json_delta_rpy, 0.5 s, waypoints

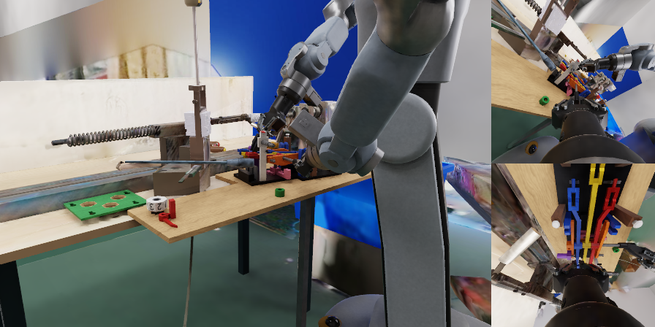R 364 24 88, 34 51 -79, -82 57 1, 9. L 219 57 79, 53 -77 -36, -40 -59 70, 15. Camera -71 926 307, 44 -86 -25, -89 -45 0

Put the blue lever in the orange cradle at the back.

{"right": {"position": {"x": -0.1, "y": 0.0, "z": -1.9}, "rotation": {"roll": 0.0, "pitch": -0.1, "yaw": 0.1}, "grip": 0.00}, "left": {"position": {"x": 6.4, "y": -4.7, "z": 0.0}, "rotation": {"roll": 0.1, "pitch": 0.4, "yaw": 0.4}, "grip": 0.00}}
